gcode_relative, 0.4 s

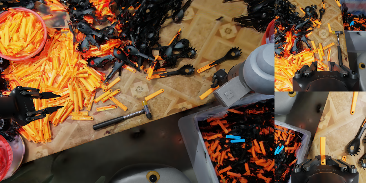R 532 -170 65, 5 0 -100, 80 60 5, 12. L 471 299 172, 20 -54 -82, -94 -34 0, 29. Camera 407 82 736, 17 0 -99, 1 -100 0

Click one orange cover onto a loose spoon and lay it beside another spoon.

T1 G91 G1 X4.9 Y-19.0 Z16.1 A5.0 B-7.1 C-26.5 S0.0
T2 G91 G1 X0.0 Y0.0 Z0.0 A0.0 B0.0 C0.0 S30.4
